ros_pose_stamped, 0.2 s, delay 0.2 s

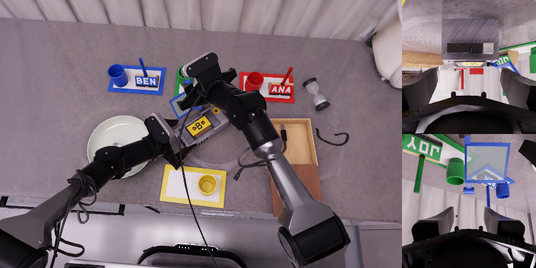R 518 6 177, 62 49 -61, -63 78 -1, 49. L 406 34 74, 54 -68 -50, 78 62 0, 85. Camera 152 -26 762, 35 1 -94, 5 -100 1
right_pose: {position: {x: 0.5177, y: 0.0065, z: 0.1768}, orientation: {x: -0.302, y: 0.846, z: 0.143, w: 0.415}}
right_gripper: {position: 0.0487}
left_pose: {position: {x: 0.4058, y: 0.0345, z: 0.0738}, orientation: {x: 0.377, y: 0.779, z: -0.216, w: 0.452}}
left_gripper: {position: 0.0849}

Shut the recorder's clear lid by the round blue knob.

right_pose: {position: {x: 0.5208, y: 0.0128, z: 0.1720}, orientation: {x: -0.300, y: 0.847, z: 0.142, w: 0.416}}
left_pose: {position: {x: 0.4091, y: 0.0333, z: 0.0439}, orientation: {x: 0.376, y: 0.779, z: -0.215, w: 0.452}}
left_gripper: {position: 0.0857}
